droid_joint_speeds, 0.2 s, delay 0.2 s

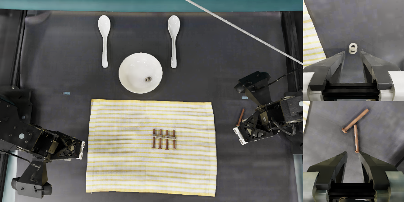R joints 7 -18 55 -1 52 71, -27 -272 60, 1 0 -100, 45 -89 0, 18. L joints -23 -10 52 0 48 75, -89 261 35, -1 -1 -100, 13 99 -1, 24. Camera -162 6 797, 27 1 -96, 2 -100 -1

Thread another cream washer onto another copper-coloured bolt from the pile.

[0.03, 0.02, 0.08, -0.03, -0.10, -0.02, 0.70, 0.00, 0.00, 0.00, 0.00, 0.00, 0.00, 0.59]
